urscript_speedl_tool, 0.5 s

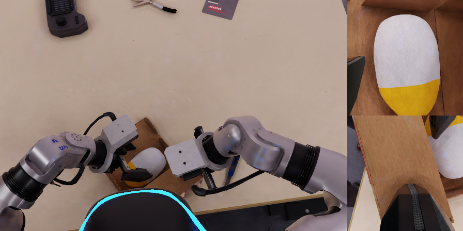R 12 685 176, -54 82 -19, -37 -3 93, 0. L -80 731 216, 66 74 9, 48 -33 -81, 81. Camera 791, -1 92 40, 100 1 0

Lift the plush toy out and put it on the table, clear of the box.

speedl(in_tool([0.000, 0.000, 0.000, 0.00, 0.00, 0.00]), a=5) # right
rq_move(255) # right
speedl(in_tool([-0.024, 0.000, 0.033, 0.00, 0.00, 0.00]), a=5) # left
rq_move(13) # left
